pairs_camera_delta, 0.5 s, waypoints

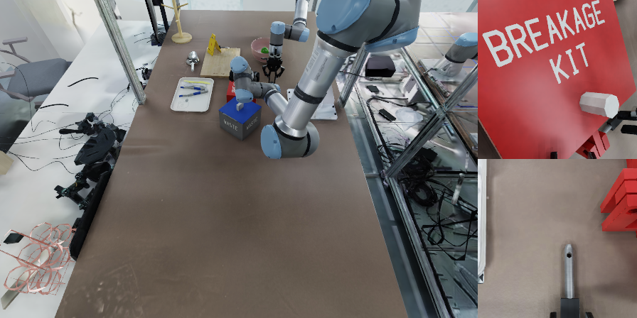R 205 -486 1553, -3 77 64, -99 -10 8, 31. L 93 -394 1402, 31 8 95, 44 -90 -7, 29. Camera 1005, 0 -58 -81

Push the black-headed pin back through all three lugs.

R: position x=+0 y=+5 z=+5 rotation rx=+0.0 ry=+0.1 rz=-0.1 grip=+1 | L: grip=+1
